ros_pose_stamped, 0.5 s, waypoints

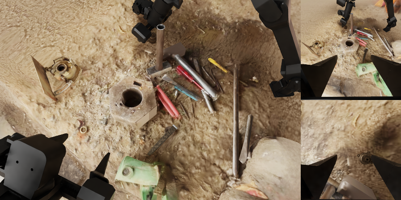R 490 -204 78, 37 19 -91, 32 -94 -7, 86. L 174 170 274, 36 -65 -67, -87 -49 1, 86. Camera 63 101 592, 33 -24 -91, -61 -79 -1
right_pose: {position: {x: 0.4900, y: -0.2042, z: 0.0776}, orientation: {x: -0.965, y: -0.153, z: -0.200, w: 0.067}}
right_gripper: {position: 0.0860}
left_pose: {position: {x: 0.1743, y: 0.1704, z: 0.2743}, orientation: {x: 0.789, y: -0.459, z: 0.352, w: 0.208}}
left_gripper: {position: 0.0860}

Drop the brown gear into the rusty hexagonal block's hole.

right_pose: {position: {x: 0.4912, y: -0.2342, z: 0.0587}, orientation: {x: -0.965, y: -0.129, z: -0.223, w: 0.043}}
right_gripper: {position: 0.0832}
left_pose: {position: {x: 0.1743, y: 0.1704, z: 0.2744}, orientation: {x: 0.789, y: -0.459, z: 0.352, w: 0.208}}
